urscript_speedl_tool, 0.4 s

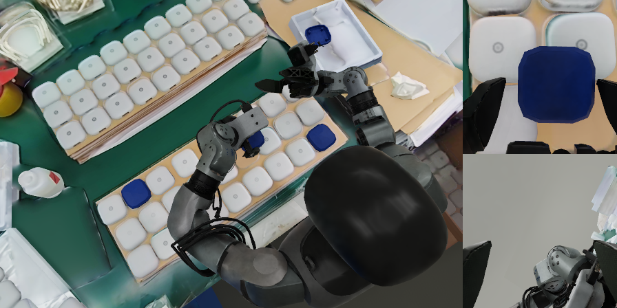R 75 560 307, -87 -46 -16, -48 86 17, 81. L 34 720 235, 47 84 28, 48 3 -88, 77. Camera 758, -1 97 25, 100 1 0

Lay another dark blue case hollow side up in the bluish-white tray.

speedl(in_tool([0.000, 0.000, 0.000, 0.00, 0.00, 0.00]), a=5) # right
rq_move(0) # right
speedl(in_tool([0.001, 0.009, 0.008, 0.00, 0.00, 0.00]), a=5) # left
rq_move(12) # left
